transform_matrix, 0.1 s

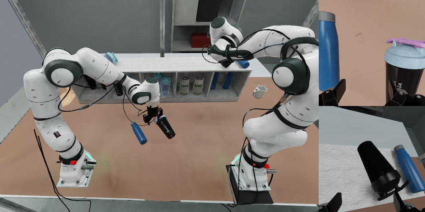R 609 -404 464, 56 -38 -74, -13 -92 37, 89. L 257 62 115, -3 0 -100, 54 -84 -1, 77. Camera -441 -3 967, 71 2 -70, 2 -100 -1
right matrix: 0.818 -0.131 0.560 0.609 0.111 -0.919 -0.377 -0.404 0.564 0.371 -0.738 0.464; gripper: 0.089
left matrix: 0.843 0.536 -0.031 0.257 0.537 -0.844 -0.003 0.062 -0.028 -0.014 -1.000 0.115; gripper: 0.077

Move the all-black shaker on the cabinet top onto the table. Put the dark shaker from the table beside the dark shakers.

right matrix: 0.881 -0.038 0.471 0.643 0.123 -0.944 -0.306 -0.424 0.456 0.328 -0.827 0.471
left matrix: 0.837 0.543 -0.065 0.255 0.544 -0.839 -0.012 0.042 -0.061 -0.025 -0.998 0.113; gripper: 0.078
